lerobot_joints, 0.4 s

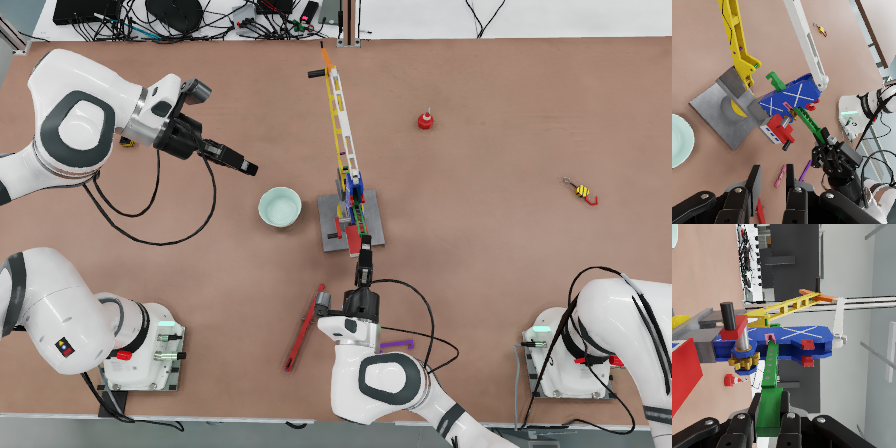R joints -7 -77 105 -128 -13 127 25, 171 -32 230, 100 -9 -2, 2 -3 100, 20. L joints -49 -43 16 -156 -41 129 20, 274 206 372, -8 -73 -68, -49 -57 66, 24. Camera -124 9 1060, 38 3 -93, 2 -100 -3
{"right_j1.pos": -7.5, "right_j2.pos": -77.2, "right_j3.pos": 104.7, "right_j4.pos": -127.9, "right_j5.pos": -13.4, "right_j6.pos": 126.5, "right_j7.pos": 24.6, "right_grip.pos": 22, "left_j1.pos": -48.6, "left_j2.pos": -42.8, "left_j3.pos": 15.8, "left_j4.pos": -155.9, "left_j5.pos": -40.6, "left_j6.pos": 129.5, "left_j7.pos": 19.7, "left_grip.pos": 28}

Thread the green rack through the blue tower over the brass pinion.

{"right_j1.pos": -10.1, "right_j2.pos": -77.9, "right_j3.pos": 104.4, "right_j4.pos": -127.7, "right_j5.pos": -14.2, "right_j6.pos": 129.1, "right_j7.pos": 24.6, "right_grip.pos": 0, "left_j1.pos": -48.6, "left_j2.pos": -42.8, "left_j3.pos": 15.8, "left_j4.pos": -155.9, "left_j5.pos": -40.6, "left_j6.pos": 129.5, "left_j7.pos": 19.7, "left_grip.pos": 28}
